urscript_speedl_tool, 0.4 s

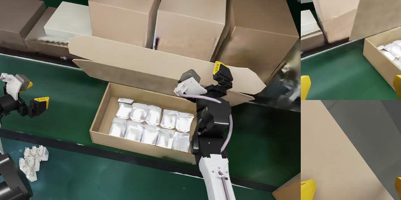R 216 518 490, 3 -17 99, 55 -82 -16, 94. L -340 698 510, 60 31 74, 78 0 -63, 94. Camera 950, 8 81 58, 100 -9 0

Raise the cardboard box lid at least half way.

speedl(in_tool([-0.034, -0.007, 0.116, -0.08, 0.01, 0.25]), a=5) # right
rq_move(0) # right
speedl(in_tool([0.000, 0.000, 0.000, 0.00, 0.00, 0.00]), a=5) # left
rq_move(0) # left
